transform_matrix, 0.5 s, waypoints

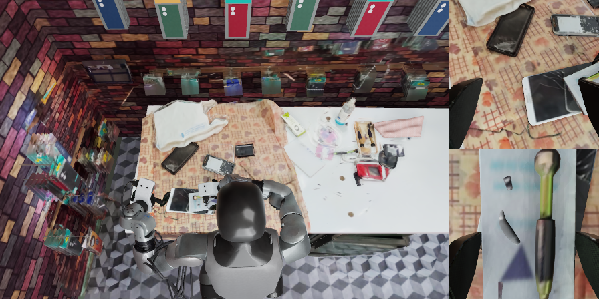R 225 110 40, -7 51 -86, 99 11 -2, 73. L 218 287 173, 75 -28 -60, -35 -94 -1, 82. Camera -127 40 1065, 49 1 -87, -1 -100 -2
right matrix: -0.086 0.994 -0.072 0.225 0.854 0.111 0.508 0.110 0.513 -0.018 -0.858 0.040; gripper: 0.073
left matrix: 0.559 -0.350 0.752 0.218 -0.215 -0.937 -0.276 0.287 0.801 -0.008 -0.599 0.173; gripper: 0.082

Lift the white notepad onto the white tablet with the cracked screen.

right matrix: -0.001 1.000 -0.007 0.230 0.850 0.004 0.527 0.168 0.527 -0.006 -0.850 0.045; gripper: 0.070
left matrix: 0.558 -0.350 0.752 0.219 -0.216 -0.937 -0.276 0.287 0.801 -0.008 -0.598 0.173
